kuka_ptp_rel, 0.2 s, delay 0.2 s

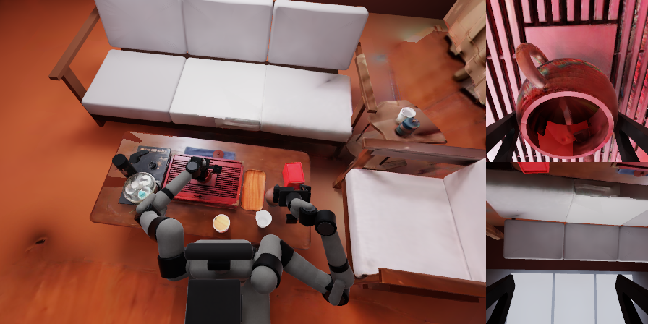R joints 47 71 124 -142 10 -69 -74, 278 -251 455, 79 -1 -61, 0 100 -2, 89. L joints -31 32 -42 -96 -45 27 -85, 498 144 101, 0 0 -100, -98 18 0, 80. Camera -110 -49 1374, 47 -2 -88, 0 -100 2

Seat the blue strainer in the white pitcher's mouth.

L: PTP_REL {A1 0.15, A2 0.12, A3 0.25, A4 -0.08, A5 0.35, A6 -0.27, A7 0.16}
L: GRIP(90.0)
